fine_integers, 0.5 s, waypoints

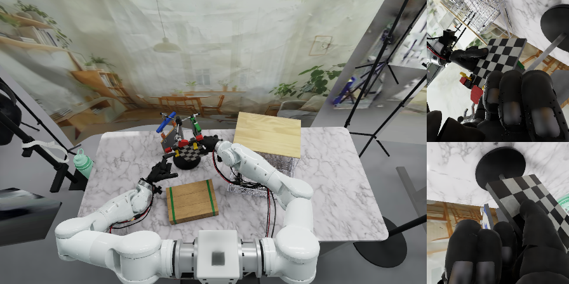R 562 87 205, -16 79 -60, -99 -15 7, 5, tips 11 -133 188, 20 -139 178, 11 -119 114, 15 -111 103, 21 -115 96. L 449 197 223, 12 -97 -18, 99 12 4, 89, tips -76 97 199, -64 211 196, -11 118 119, -7 115 105, 2 117 92. Camera -119 -7 1290, 56 2 -83, -1 -100 -3
56185,8719,20513,-17978,15987,9682,536,1090,-13281,18838,2028,-13931,17822,1054,-11924,11358,1466,-11112,10286,2080,-11484,9624,44947,19654,22281,12628,13816,-10035,8924,-7560,9726,19913,-6427,21091,19579,-1125,11822,11899,-724,11455,10521,189,11718,9202

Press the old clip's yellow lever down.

56185,8720,20516,-17986,15987,9693,0,1042,-13326,18829,2032,-13954,17850,1052,-11925,11356,1464,-11113,10285,2078,-11485,9622,45179,18658,19387,12621,13824,-10067,9071,-7473,9790,19946,-6427,21090,19579,-1121,11820,11905,-720,11452,10526,185,11723,9196
